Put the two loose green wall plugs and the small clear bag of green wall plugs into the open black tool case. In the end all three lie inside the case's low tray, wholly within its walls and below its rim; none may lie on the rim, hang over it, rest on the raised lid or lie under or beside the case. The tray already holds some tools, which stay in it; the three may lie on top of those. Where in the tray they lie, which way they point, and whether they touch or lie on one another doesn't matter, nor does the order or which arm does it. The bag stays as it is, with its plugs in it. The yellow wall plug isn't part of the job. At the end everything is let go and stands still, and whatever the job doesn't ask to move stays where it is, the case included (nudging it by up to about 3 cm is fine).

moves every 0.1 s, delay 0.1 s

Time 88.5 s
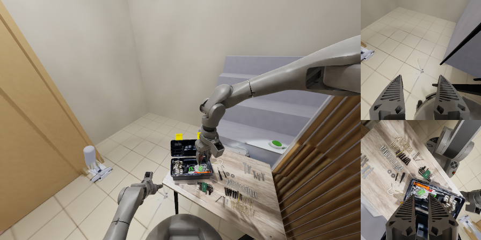C533 R533637345500600501410500457044e598517313 L450714350500587549600499502119e440610231 E500533

hold
hold
hold
hold
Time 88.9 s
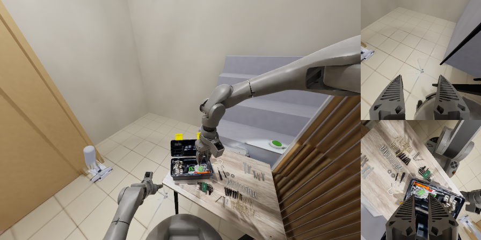C533 R533637345500600501410500457044e598517313 L450714350500587549600499502119e440610231 E500533

done
